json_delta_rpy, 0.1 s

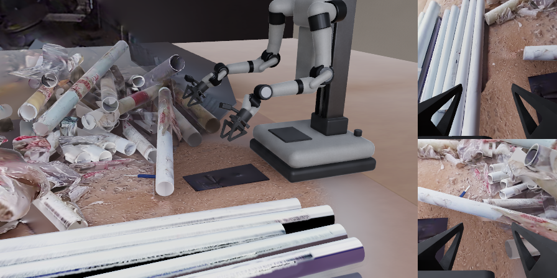R 592 -278 349, 74 -13 -66, 2 -98 21, 89. L 579 283 335, 71 13 -69, -2 -98 -20, 89. Base. Camera 1142 1754 901, -30 -89 -34, -95 31 0

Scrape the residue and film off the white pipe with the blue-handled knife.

{"base": {"forward": 5.0, "left": -1.4, "turn_left": -0.2}}
